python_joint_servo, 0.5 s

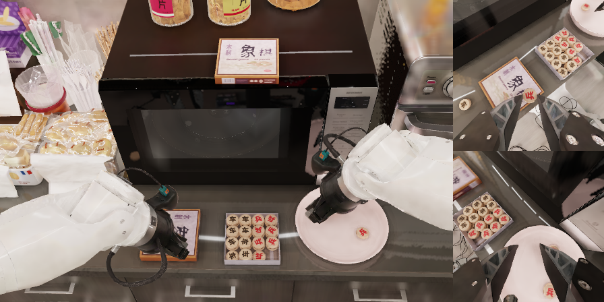R joints 24 -54 -42 -86 99 39 14, 533 -117 61, 28 32 -91, 75 -67 0, 38. L joints -17 -29 27 -112 -111 49 18, 451 160 60, 34 -25 -91, -60 -80 0, 25. Camera 2 0 847, 65 7 -75, 5 -100 -5
right.servo_j([0.426, -0.934, -0.738, -1.509, 1.727, 0.682, 0.237])
right.gripper.move(0.038)
left.servo_j([-0.296, -0.510, 0.464, -1.951, -1.944, 0.862, 0.320])
left.gripper.move(0.025)

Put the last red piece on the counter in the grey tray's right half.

right.servo_j([0.386, -0.937, -0.783, -1.331, 1.629, 0.637, 0.403])
left.servo_j([-0.248, -0.922, 0.396, -1.900, -2.341, 0.665, 0.685])
left.gripper.move(0.021)
